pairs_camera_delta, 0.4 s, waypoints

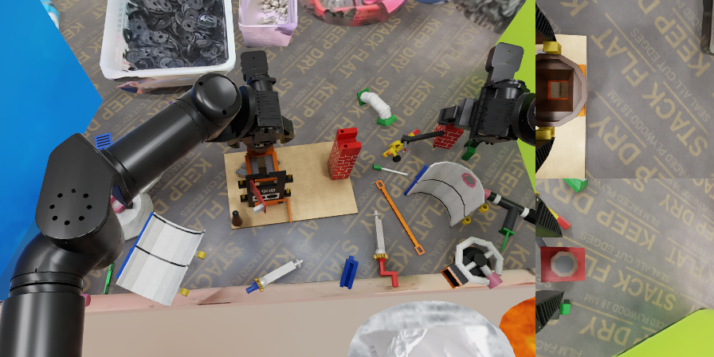R 424 -124 895, 12 -5 99, 97 24 -11, 55. L -18 -81 897, -4 18 98, 99 -11 6, 89. Camera 873, 0 -42 -91

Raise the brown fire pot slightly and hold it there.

R: position x=+0 y=+0 z=+0 grip=+1 | L: position x=-3 y=-11 z=-2 rotation rx=+0.1 ry=-0.1 rz=-0.1 grip=-41
